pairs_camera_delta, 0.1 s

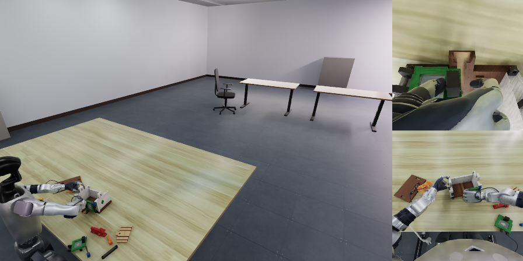R -762 513 1423, 20 59 79, -94 -13 33, 28, tips -3 75 134, -2 117 133, -11 81 87, -26 81 86, -39 85 77. L -820 425 1504, 85 53 -7, 33 -42 84, 34, tips 1 75 134, 0 123 135, 12 82 88, 27 82 88, 40 85 79. Camera 1109, 0 -91 -41

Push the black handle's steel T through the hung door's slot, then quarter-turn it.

R: position x=+7 y=+3 z=-1 rotation rx=-0.8 ry=+1.5 rz=-0.7 grip=+7 thumb thumb_x=+0 thumb_y=-1 thumb_z=+0 index index_x=+0 index_y=+1 index_z=+0 middle middle_x=+0 middle_y=+0 middle_z=+0 ring ring_x=+0 ring_y=+0 ring_z=+0 | L: position x=-1 y=+2 z=+1 rotation rx=-0.1 ry=-0.4 rz=+0.2 grip=-34 thumb thumb_x=+0 thumb_y=-1 thumb_z=+0 index index_x=+0 index_y=+0 index_z=+0 ring ring_x=+0 ring_y=+0 ring_z=+0 little little_x=+0 little_y=+0 little_z=+0
